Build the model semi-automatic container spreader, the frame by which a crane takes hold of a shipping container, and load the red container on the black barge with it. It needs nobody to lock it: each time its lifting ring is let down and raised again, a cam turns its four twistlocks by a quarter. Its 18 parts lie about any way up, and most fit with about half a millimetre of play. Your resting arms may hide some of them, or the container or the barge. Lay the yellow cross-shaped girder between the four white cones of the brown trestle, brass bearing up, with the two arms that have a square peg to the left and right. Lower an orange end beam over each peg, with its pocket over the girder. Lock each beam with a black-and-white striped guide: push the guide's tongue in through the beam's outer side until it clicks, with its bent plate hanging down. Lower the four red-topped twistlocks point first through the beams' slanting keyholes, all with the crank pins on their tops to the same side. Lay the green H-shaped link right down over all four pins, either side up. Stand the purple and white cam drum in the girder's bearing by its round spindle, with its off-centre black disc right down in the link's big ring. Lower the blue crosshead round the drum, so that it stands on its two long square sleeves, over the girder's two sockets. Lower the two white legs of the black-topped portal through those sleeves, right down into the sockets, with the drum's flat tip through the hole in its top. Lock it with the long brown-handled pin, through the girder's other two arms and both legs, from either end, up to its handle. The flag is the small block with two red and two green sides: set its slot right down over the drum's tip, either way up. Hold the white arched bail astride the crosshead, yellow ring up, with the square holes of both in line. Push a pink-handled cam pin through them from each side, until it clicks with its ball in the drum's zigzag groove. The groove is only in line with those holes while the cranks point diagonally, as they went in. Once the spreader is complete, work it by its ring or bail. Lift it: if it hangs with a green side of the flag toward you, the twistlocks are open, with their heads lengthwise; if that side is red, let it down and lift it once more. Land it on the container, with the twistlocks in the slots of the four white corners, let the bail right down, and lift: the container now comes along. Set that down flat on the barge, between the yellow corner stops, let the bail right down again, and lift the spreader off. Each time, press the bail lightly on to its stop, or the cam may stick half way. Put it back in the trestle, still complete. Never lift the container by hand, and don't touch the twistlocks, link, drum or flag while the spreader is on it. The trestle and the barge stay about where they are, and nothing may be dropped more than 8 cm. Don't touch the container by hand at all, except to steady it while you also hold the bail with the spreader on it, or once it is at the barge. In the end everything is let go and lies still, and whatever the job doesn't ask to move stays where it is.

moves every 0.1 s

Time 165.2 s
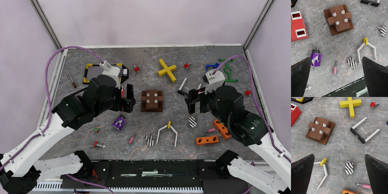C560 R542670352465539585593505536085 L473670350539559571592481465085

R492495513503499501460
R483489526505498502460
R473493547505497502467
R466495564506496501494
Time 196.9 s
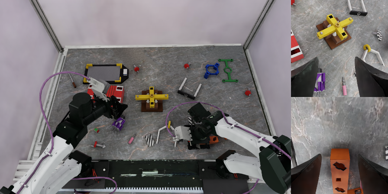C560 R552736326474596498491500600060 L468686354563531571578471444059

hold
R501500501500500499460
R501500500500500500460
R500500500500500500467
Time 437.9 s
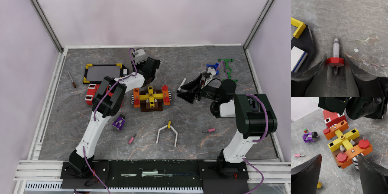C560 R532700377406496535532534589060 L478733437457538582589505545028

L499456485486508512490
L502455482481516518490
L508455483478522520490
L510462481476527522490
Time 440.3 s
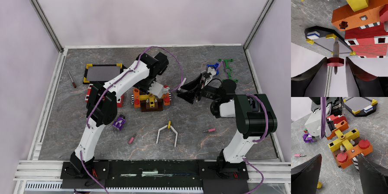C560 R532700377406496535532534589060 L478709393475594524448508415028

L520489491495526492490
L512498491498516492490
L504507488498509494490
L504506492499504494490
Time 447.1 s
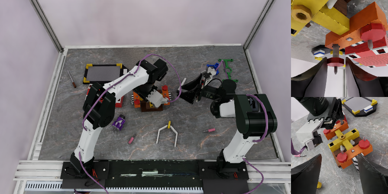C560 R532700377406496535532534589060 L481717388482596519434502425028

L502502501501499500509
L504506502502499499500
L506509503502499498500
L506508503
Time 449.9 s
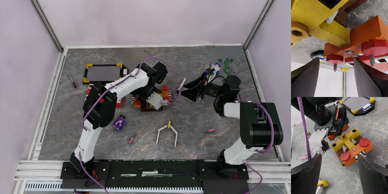C560 R536693377408499540536541584060 L481722388482596520435503424055

R529446508492514497500 L505489499503502498500
R535451510491519495500 L512476501507502494500
R539458515491524493500 L516464503510501490500
R549483537488530489500 L517443503516494480500
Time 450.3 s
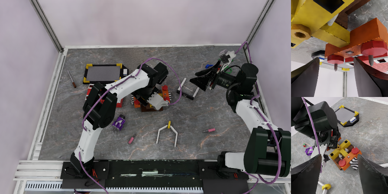C560 R546674380417503556552539576060 L482720388484596522434506425055

R556505555486535486500 L514425503520487471500
R565527563482536483500 L504428498519478465500
R571541562479537481500 L498439496516472462500
R577547551477535477500 L491457493511468461500
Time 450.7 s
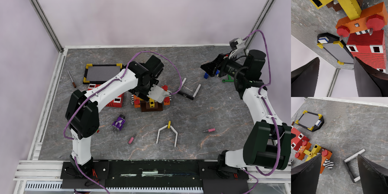C560 R563678397441523578579539548060 L482703385503593536454534418055

R581544542478533473500 L488469494508467460500
R584541533478530471500 L489472492507467459500
R586540527478528469500 L492468491507468457500
R581541533484523472500 L496464491508469455500
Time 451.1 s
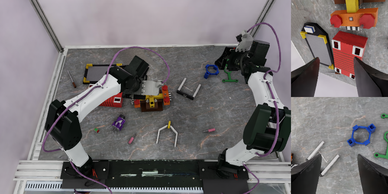C560 R585688409474549583596524516060 L475699379518589543495544410055

R575542541490519475500 L498464491507470454500
R563552543493513480500 L499467490506472453500
R555560543494510484500 L501468489505473452500
R546559539496508486500 L503469488504475452500
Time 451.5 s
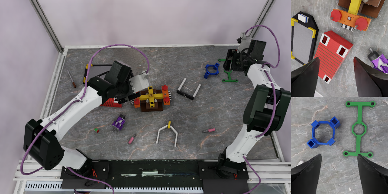C560 R601709418493564576600509501060 L470694372534578552537540416055

R542553537497507487500 L504467487504476451500
R533541528498505490500 L506466487504478450500
R526532521498503492500 L506467485504479449500
R519514516501502494500 L507467484503482449500
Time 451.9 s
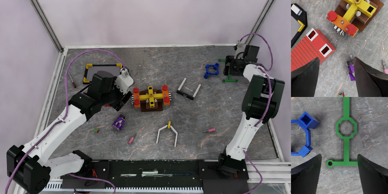C560 R608727422500572570600503496060 L467692364548563562568517429055

R515501514503501495500 L507467483503484449500
R512492514505500496500 L507468485503487452500
R511489515506500496500 L507471485503490455500
R510491514505500496500 L506478488502493465500
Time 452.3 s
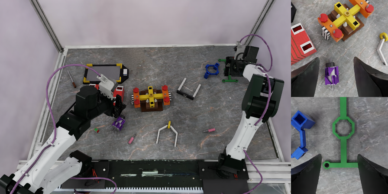C560 R609728422502572570600502495060 L466690356557544569580485443055

R509491513505500496500 L503485490502496474500
R508493511504500497500 L504484496503499483500
R506498507 L505483501505500489500
R503502502 L506481505506501492500
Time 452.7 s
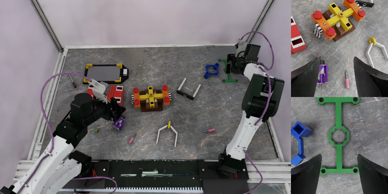C560 R611725426504569573600499496060 L465691353560539570580472447055

R501503500 L506481506507501494500
R499502499 L505482506508502495500
L505482506508502496500
L504484505508502496500
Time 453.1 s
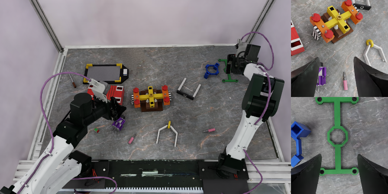C560 R612726426504569572600499495060 L466690353561537570579471447055

L502487505506501497500
L501490504505500498500
L500495502
L500498501
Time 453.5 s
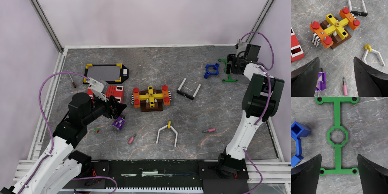C560 R612726426504569572600499495060 L467686355563531572578471444055

hold
L499502500
L499503499
L499503499
L499503499
L499503499
L499502499
L500502499
L500502499
R497508507 L500502499
R496513514499499501500 L500502500
R496517518 L499502500
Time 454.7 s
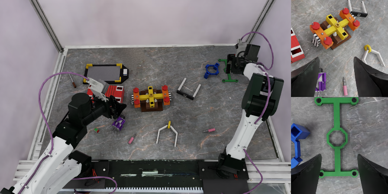C560 R612727427504569572600499495060 L467686355563530572578471444055

R497518518
R495515514
R495510514500499501500
R495506513
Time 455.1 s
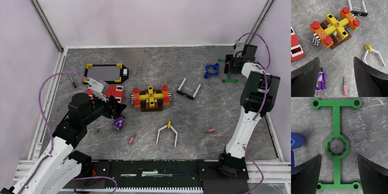C560 R612733431503570571600500496060 L467687354562531572578471445055

R496505512
R495506510
R494507509
R494507509
